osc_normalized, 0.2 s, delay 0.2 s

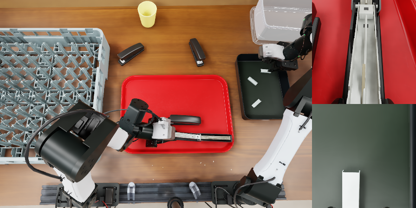R 452 -425 36, 1 20 -98, 99 -10 -1, 33. L 191 -32 17, -8 -88 -47, -100 9 0, 29. Camera 64 30 785, 31 0 -95, -2 -100 0

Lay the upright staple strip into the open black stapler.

[-0.007, 0.001, -0.005, 0.001, 0.007, -0.007, 0.32, 0.000, 0.000, 0.000, 0.000, 0.000, 0.000, 1.00]
